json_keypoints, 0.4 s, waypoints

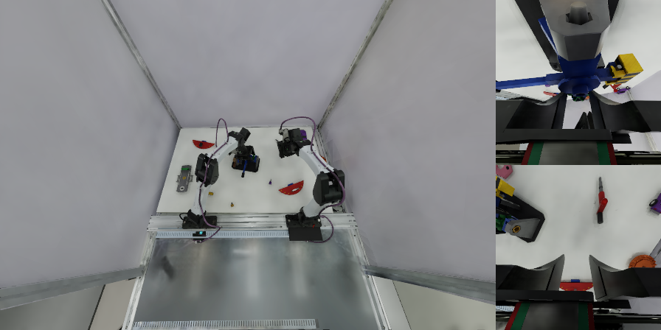R 393 -218 146, 54 20 -82, 35 -94 0, 52. L 398 -14 98, 7 -27 -96, 97 -19 13, 44. Camera -146 2 970, 49 1 -87, -1 -100 -2
{"right": {"points": [328.7, -242.1, 243.9, 381.0, -184.4, 145.7, 405.9, -251.9, 145.7]}, "left": {"points": [389.9, 18.2, 213.1, 429.3, -20.5, 102.0, 367.4, -8.2, 93.9]}}

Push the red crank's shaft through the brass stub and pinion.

{"right": {"points": [384.1, -253.9, 222.5, 440.6, -193.3, 129.4, 467.0, -255.3, 129.5]}, "left": {"points": [389.7, 17.9, 213.1, 408.1, -16.3, 99.1, 388.7, -12.4, 96.6]}}
